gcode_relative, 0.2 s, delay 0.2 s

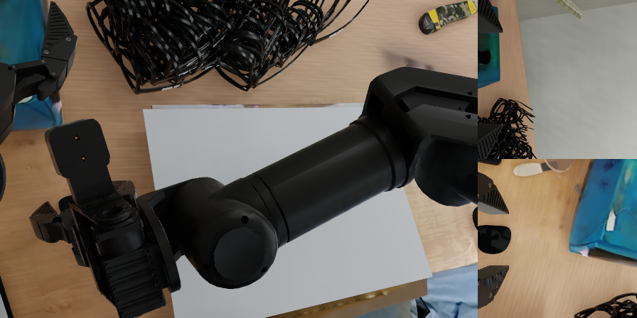R 306 150 38, 39 14 -91, 34 -94 0, 70. L 482 239 240, 95 -13 -30, -14 -99 0, 108. Camera 153 196 759, 26 -34 -90, -10 -94 33

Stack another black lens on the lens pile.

T1 G91 G1 X0.5 Y0.5 Z-3.7 A0.0 B0.0 C0.0 S69.7
